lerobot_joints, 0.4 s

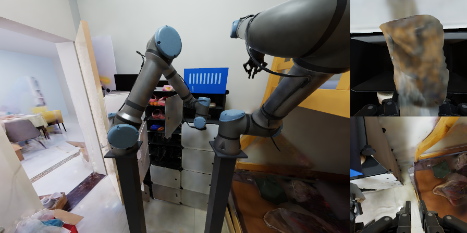R joints -106 -51 -107 -94 89 5, 224 -518 427, 31 -13 -94, -37 -93 0, 16. L joints -152 -120 -109 -139 -134 -6, 350 -238 115, 95 -29 -13, 29 96 1, 46. Camera -562 6 387, 95 0 -30, 0 -100 0
{"right_j1.pos": -106.3, "right_j2.pos": -50.6, "right_j3.pos": -107.5, "right_j4.pos": -93.5, "right_j5.pos": 89.0, "right_j6.pos": 4.9, "right_grip.pos": 18, "left_j1.pos": -151.7, "left_j2.pos": -120.2, "left_j3.pos": -109.0, "left_j4.pos": -139.5, "left_j5.pos": -133.8, "left_j6.pos": -6.1, "left_grip.pos": 52}

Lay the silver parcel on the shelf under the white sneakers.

{"right_j1.pos": -106.3, "right_j2.pos": -50.6, "right_j3.pos": -107.5, "right_j4.pos": -93.5, "right_j5.pos": 89.0, "right_j6.pos": 4.9, "right_grip.pos": 18, "left_j1.pos": -150.7, "left_j2.pos": -124.4, "left_j3.pos": -107.4, "left_j4.pos": -130.2, "left_j5.pos": -136.3, "left_j6.pos": -1.4, "left_grip.pos": 12}
